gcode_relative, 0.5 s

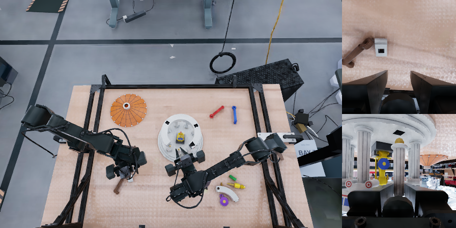R -35 -12 108, 86 37 -33, -40 92 -1, 17. L -133 200 74, -40 -27 -88, 38 -92 12, 36. Camera -265 1 1040, 41 3 -91, 1 -100 -2

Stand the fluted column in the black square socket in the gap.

T1 G91 G1 X0.1 Y0.6 Z1.1 A0.5 B0.2 C0.0 S0.0
T2 G91 G1 X1.8 Y15.2 Z-6.6 A4.4 B-3.7 C-2.1 S37.4
